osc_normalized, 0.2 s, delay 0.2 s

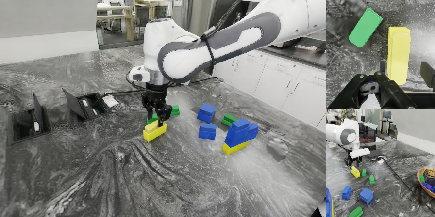R 673 145 74, 1 3 -100, -97 25 0, 57. Camera 375 574 499, 43 -70 -57, -84 -55 4

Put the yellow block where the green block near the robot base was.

[0.000, 0.000, 0.000, 0.001, 0.002, 0.004, -0.28]
